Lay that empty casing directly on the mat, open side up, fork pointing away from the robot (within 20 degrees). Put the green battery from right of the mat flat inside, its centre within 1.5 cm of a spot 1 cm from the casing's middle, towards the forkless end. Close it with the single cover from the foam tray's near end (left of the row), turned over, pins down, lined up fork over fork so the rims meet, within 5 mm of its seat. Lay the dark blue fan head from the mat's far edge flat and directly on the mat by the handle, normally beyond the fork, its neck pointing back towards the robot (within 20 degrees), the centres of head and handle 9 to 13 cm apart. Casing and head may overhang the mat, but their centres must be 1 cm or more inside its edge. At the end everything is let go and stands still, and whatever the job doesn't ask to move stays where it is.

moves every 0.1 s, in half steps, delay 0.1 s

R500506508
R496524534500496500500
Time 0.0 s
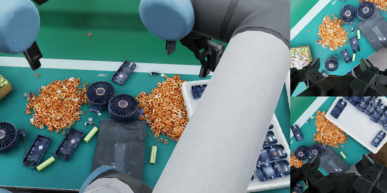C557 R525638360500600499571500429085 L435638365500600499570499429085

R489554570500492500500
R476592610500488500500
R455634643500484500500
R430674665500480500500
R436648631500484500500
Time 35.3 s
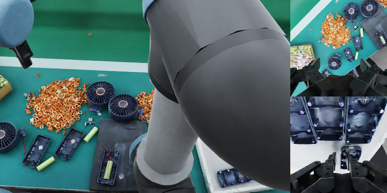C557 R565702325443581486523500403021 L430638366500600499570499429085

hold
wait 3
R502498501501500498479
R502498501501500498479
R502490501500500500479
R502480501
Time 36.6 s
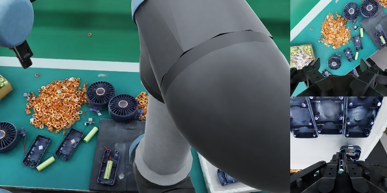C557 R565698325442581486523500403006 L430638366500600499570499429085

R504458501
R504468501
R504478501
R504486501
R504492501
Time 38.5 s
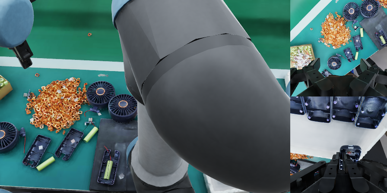C557 R562692328440578485536510407006 L430638366500600499570499429085

R441486540536444532494
R436484543541440536494
R430482543544436539494
R425478546548434542494
R421476545551432545494
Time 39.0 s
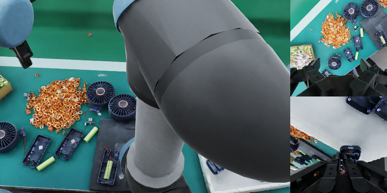C557 R553690334432571480557534425006 L430638366500600499570499429085

R417474545554432548494
R413472544555432551494
R409468543558432556494
R408466540559434558494
R406464540559434560494
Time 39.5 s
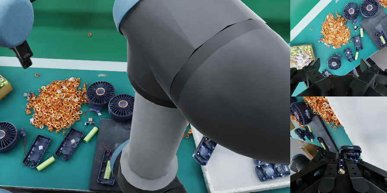C557 R541686341424560473565566462006 L430638366500600499570499429085

R405462537561436561494
R403462535560440563494
R404460533560442563494
R404460531559446565494
R406458527558450564494
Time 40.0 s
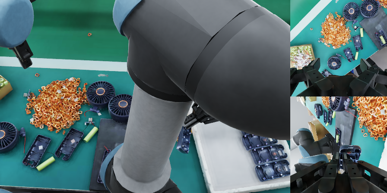C557 R527680346419545463546589506006 L430638366500600499570499429085

R406458525555452565494
R409458522553456565494
R412460521551460564494
R414460519550464562494
R419462517546468560494
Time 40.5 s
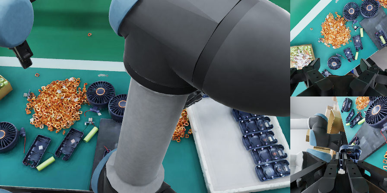C557 R513674350417529453510591540006 L430638366500600499570499429085

R422464515545472558494
R427466513540476554494
R431468512536478551494
R438470510533482548494
R443472509530484545494
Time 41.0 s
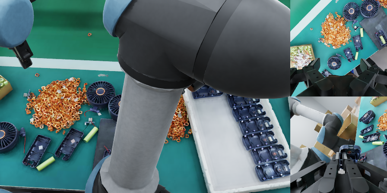C557 R502668352417517446477578559006 L430638366500600499570499429085

R450476507525486539494
R456478507523488534494
R463482505518492529494
R470486503514494523494
R478490504509496518494
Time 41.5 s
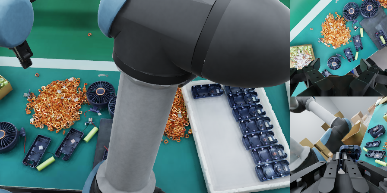C557 R495665353419508442459563566006 L430638366500600499570499429085

R485494502505498510494
R491496501502498507494
R496498501
hold
hold
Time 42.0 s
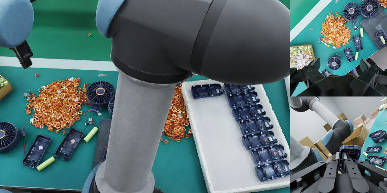C557 R493664353420506441455558567006 L430638366500600499570499429085

hold
hold
L508506502501500498500
L528520505499500491500
L558542510497500482500
L593568510496500472500
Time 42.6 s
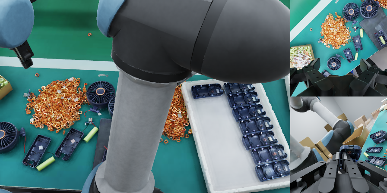C557 R492664353420505441454558567006 L431638366501600499570498429085

L627592510494500460500
L654608502492500451500
L673618489488500444500
L680618473486502439500
L679614455482504436500
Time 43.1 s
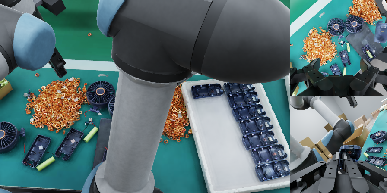C557 R492664353420505441454558567006 L450652367522598496569482430085

L670602438480506437500
L654588424479508439500
L634570414480508443500
L609554413480508450500
L583540421483508459500
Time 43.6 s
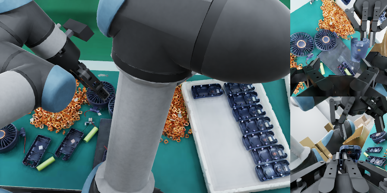C557 R492664353420505441454558567006 L475667359551585486556455431085

L558526436487508469500
L535516456491506481500
L521508473495504488500
L511504485495502494500
L505502491
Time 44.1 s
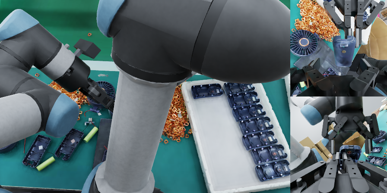C557 R492664353420505441454558567006 L483671351563575479546443432085

L504502495
hold
hold
hold
hold
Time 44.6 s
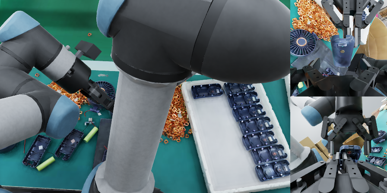C557 R492664353420505441454558567006 L484671350563574478546441433085

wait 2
L500500500502500501471
L502498501502500501471
L504498501502500501471
L506498500
L506496500500500500481
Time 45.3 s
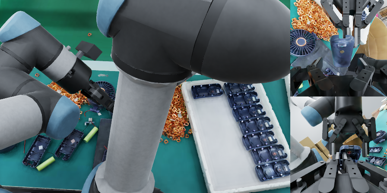C557 R492664353420505441454558567006 L484671350563574478546442433067

L506496500500500500495
L506496500
L506496500
L506496502
L504496501
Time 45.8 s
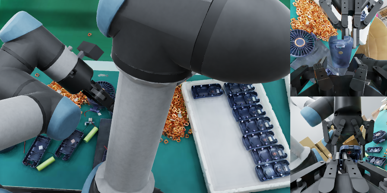C557 R492664353420505441454558567006 L485671349563574478546442433056

L503496503
L501498503
L501498503
hold
L501498503500500500460
L501498503500500500460
L500498500500500500460
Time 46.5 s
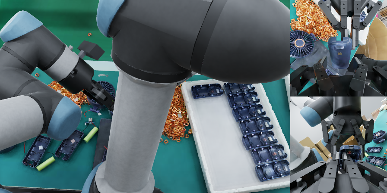C557 R492664353420505441454558567006 L485670349563574478546442433056

hold
L498502499500500500460
L499500497500500500460
L499500497500500500460
R499500502500500500534 L499500497500500500460
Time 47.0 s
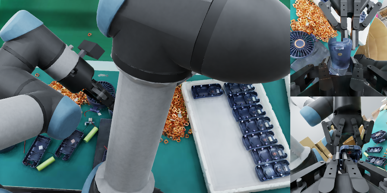C557 R493664353420505441454558567006 L486670350563574478546442433041

R499500502500500500534
R499500502500500500534 L498496499
R499500502501500498534 L496494501
R499500502501500498520 L494490500
R500500500501500498507 L493488502
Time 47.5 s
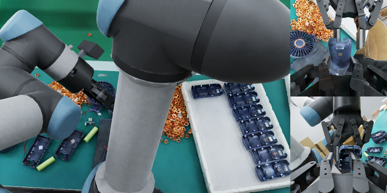C557 R492664353420505441454558567036 L485670349563575478546442433041

L495486503
L494486505
L494488505
L494488505
L494488505
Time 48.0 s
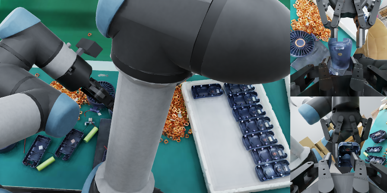C557 R492664353420506441455558567040 L484668349563575478546442433041

L497490503
L497490503
L497490503
L497490503
L497490503
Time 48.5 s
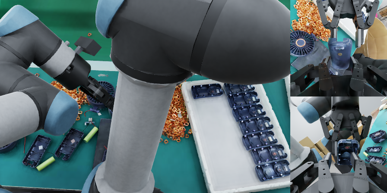C557 R492664353420506441455558567040 L484667350563575478546442433041

L497490503
L497490503
L496490505
L496490505
L496490505
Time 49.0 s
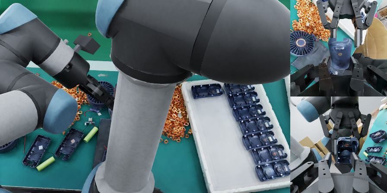C557 R492664353420506441455558567040 L483666350563575478546442433041

L497492503
L497494503
L497496501
L499496502
hold
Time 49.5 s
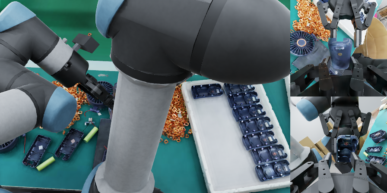C557 R492664353420506441455558567040 L483665350563575478546442433041

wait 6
R501502498501498498500
R502508492505496489500
R507516483514492475500
R513528477524486455500
R523536474534484437500
R537542476544484419500
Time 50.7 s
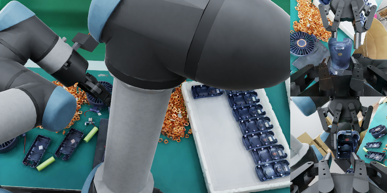C557 R493666351423515439457559568040 L483665350563574478546442433041

R550544486551488405500
R565538501559496393500
R578526520565504386500
R587506538572514384500
R593484550575524387500
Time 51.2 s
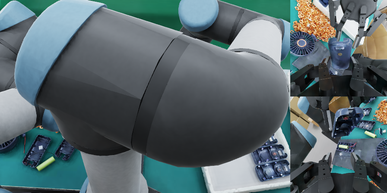C557 R501672350446564445482554582040 L483665350563574478546442433041

R593460558577532394500
R587442558575536406500
R578432554571536421500
R562432544561532437500
R546442533547526456500
